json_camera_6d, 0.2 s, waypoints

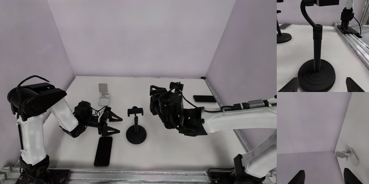R 65 3 598, -25 -52 81, 7 83 55, 57. L -98 167 669, 99 15 1, -8 61 -79, 70. Camera 661, 1 -75 -66
{"right": {"position": [0.065, 0.003, 0.598], "rotation": [0.965, -0.193, 0.176, 0.066, 0.830, 0.554], "gripper": 0.057}, "left": {"position": [-0.098, 0.167, 0.669], "rotation": [0.125, -0.777, -0.617, -0.085, 0.612, -0.787], "gripper": 0.070}}

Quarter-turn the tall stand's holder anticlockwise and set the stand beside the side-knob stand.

{"right": {"position": [0.065, 0.003, 0.598], "rotation": [0.965, -0.193, 0.176, 0.066, 0.830, 0.554], "gripper": 0.056}, "left": {"position": [-0.069, 0.170, 0.685], "rotation": [0.109, -0.759, -0.642, -0.116, 0.632, -0.766], "gripper": 0.070}}
